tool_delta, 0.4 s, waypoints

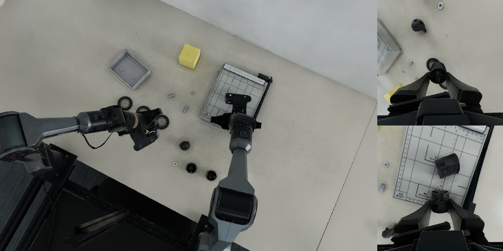R 157 1042 217, 4 97 23, 99 0 -14, 36. L -136 1030 206, 32 94 13, -85 34 -39, 35. Camera 1101, 0 98 19, 100 0 0

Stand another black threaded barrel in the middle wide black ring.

R499500500500498500487 L496492504501500499488
